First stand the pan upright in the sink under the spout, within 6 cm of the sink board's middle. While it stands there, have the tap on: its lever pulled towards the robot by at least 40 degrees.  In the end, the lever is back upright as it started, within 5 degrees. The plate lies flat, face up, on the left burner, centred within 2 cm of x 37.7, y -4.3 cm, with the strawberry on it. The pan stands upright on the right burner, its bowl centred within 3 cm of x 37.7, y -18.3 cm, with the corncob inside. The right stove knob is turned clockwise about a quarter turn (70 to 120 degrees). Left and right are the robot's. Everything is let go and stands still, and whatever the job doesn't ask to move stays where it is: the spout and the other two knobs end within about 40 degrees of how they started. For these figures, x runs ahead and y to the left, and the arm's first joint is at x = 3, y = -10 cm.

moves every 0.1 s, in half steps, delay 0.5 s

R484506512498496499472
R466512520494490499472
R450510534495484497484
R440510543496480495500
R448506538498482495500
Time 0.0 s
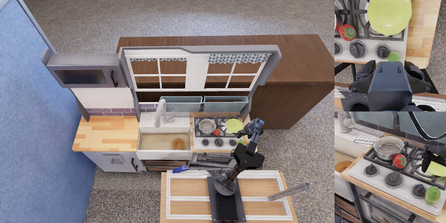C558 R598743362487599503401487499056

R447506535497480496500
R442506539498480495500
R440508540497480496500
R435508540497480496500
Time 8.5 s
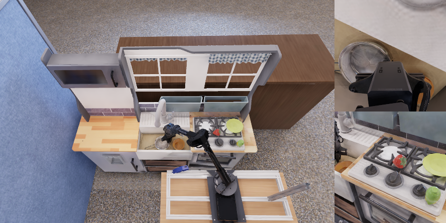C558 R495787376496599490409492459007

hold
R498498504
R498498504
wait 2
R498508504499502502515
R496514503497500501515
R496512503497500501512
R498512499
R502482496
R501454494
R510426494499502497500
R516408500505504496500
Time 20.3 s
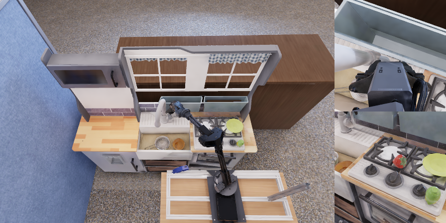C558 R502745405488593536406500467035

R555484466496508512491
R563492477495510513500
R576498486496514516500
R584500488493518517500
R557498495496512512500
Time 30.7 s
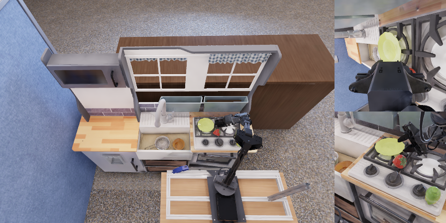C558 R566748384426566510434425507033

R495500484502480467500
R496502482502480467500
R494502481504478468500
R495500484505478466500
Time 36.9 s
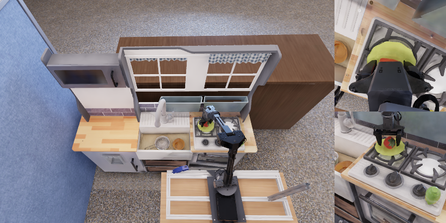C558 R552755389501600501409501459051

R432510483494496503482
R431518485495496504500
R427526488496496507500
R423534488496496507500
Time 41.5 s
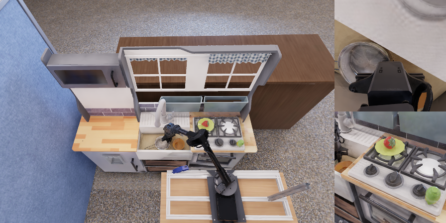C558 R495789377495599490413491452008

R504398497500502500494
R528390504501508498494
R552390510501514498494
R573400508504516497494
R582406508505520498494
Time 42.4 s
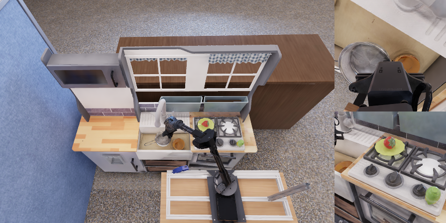C558 R499765375495599489412491454007

R579470506500512500494
R579478504501514498494
R580484507503516499493
R580486507503514499494
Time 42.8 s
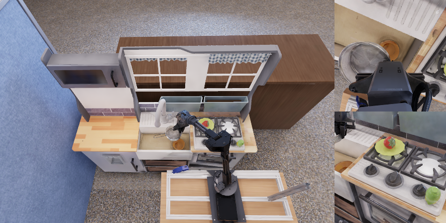C558 R515751376495600492407492465007

R582488508502516501494
R584490509502516501494
R582492508501516498494
R580494507501516498494
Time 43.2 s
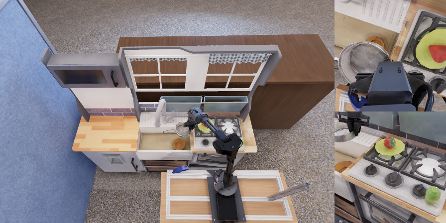C558 R530746377494600493404492472007

R583494506501514498494
R584492505500516500493
R582492508502516501494
R582490513503516499494
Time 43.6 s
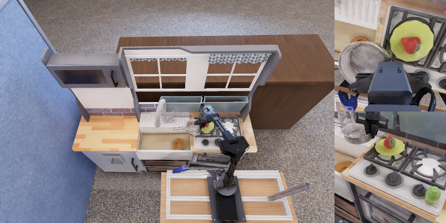C558 R545744379494600494402493480007

R581490514503516499494
R553494508500510500494
R555496507500510500493
R567498507500510500493
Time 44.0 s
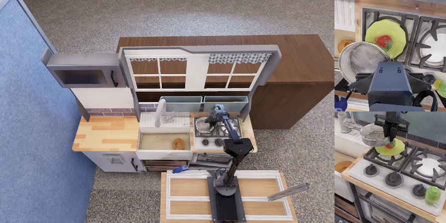C558 R559744381494600496401493488007

R582500508498514499493
R585504507498516499493
R583508506500514500493
R566508504498512499493
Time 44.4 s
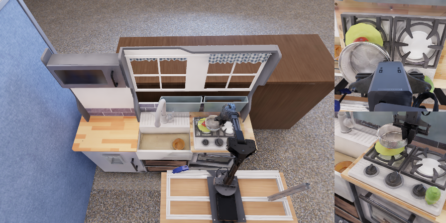C558 R571742382493600498400493495007

R557516508501512498494
R555526512503508499493
R539520508
R526528507
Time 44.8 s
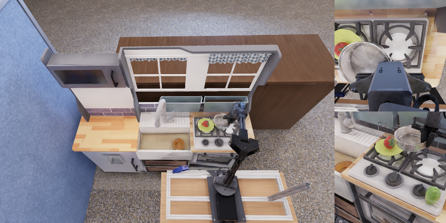C558 R585742384494600499400494502007

R518534510
R517536507
R516530504
R512524504
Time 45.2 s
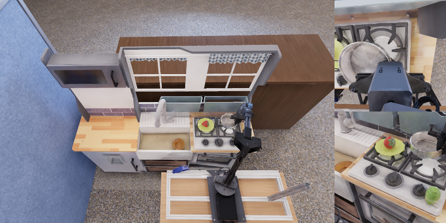C558 R595746386494600499400494507007

R509520505
R508518502
R508516502
R501506503
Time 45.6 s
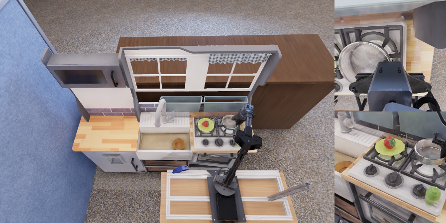C558 R598751387494600500400494508007

R494496503
R494494503
R496496503
hold
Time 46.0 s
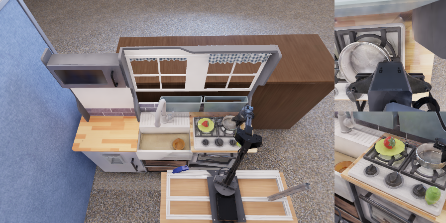C558 R599755388494600500400494508007

hold
R509508500502502501516
R517514502500500500515
R512514502500500500512
R506512501
R504478497
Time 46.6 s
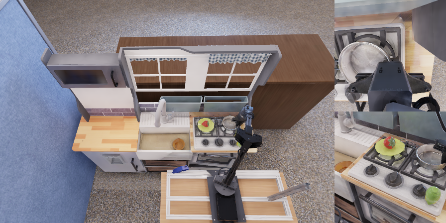C558 R599756388494600500400494508007

R503448495
R500450470498486499531
R500460450498474499531
R502472442502468496518
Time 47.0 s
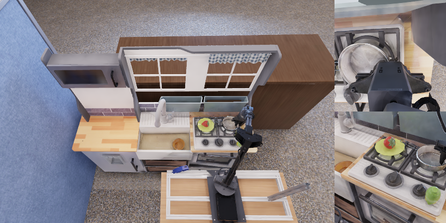C558 R600757388494600500400494508021

R504484438503466495500
R502486442504466493500
R505488441504466493500
R503490440503464495500
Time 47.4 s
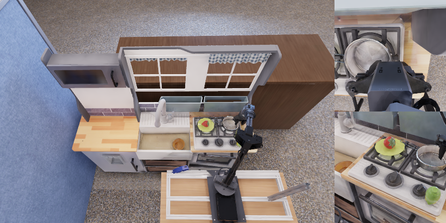C558 R599751386494600500400494500041

R504492438503466495500
R503494461502480496500
R505496466502484496500
R503500465500478496500
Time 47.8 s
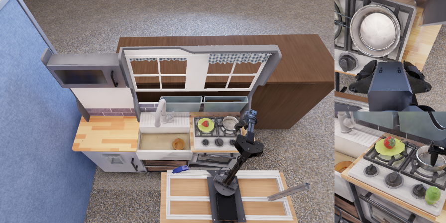C558 R599748375497600499403496474051

R504500463500480496500
R502508476502488496500
R504514484
R504518488498498499500
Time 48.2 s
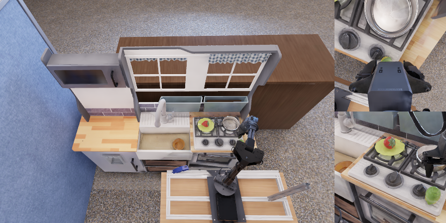C558 R599746366499600500411499455051

R503516490498496499500
R502516492
R499508497
R498498504501498498500
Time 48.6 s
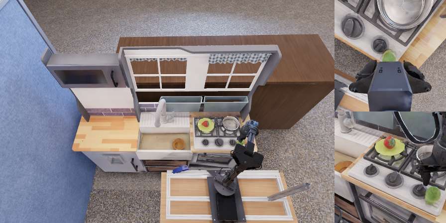C558 R599747361500600501416500445051

R499498502
hold
hold
hold
